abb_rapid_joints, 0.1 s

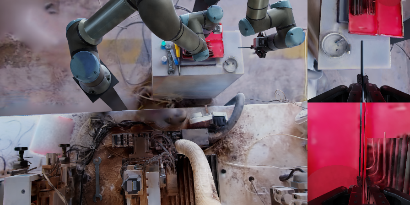R joints -207 -44 105 -146 -89 -168, 136 189 231, -6 -8 -100, 78 -62 1, 9. L joints 69 -70 131 -135 -96 -72, 372 351 332, -30 1 -96, -76 60 24, 5. Camera 428 -374 1658, -13 11 -99, 65 76 0
T_ROB_R: MoveAbsJ [-207.1,-43.9,104.9,-145.9,-88.9,-168.0], vmax, fine, tool0;
T_ROB_R: g_MoveTo 8.8;
T_ROB_L: MoveAbsJ [69.2,-70.4,130.7,-134.7,-95.8,-72.3], vmax, fine, tool0;
T_ROB_L: g_MoveTo 5.0;

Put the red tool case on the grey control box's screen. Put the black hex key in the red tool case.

T_ROB_R: MoveAbsJ [-206.9,-43.1,104.8,-146.6,-88.9,-167.9], vmax, fine, tool0;
T_ROB_R: g_MoveTo 2.3;
T_ROB_L: g_MoveTo 0.0;
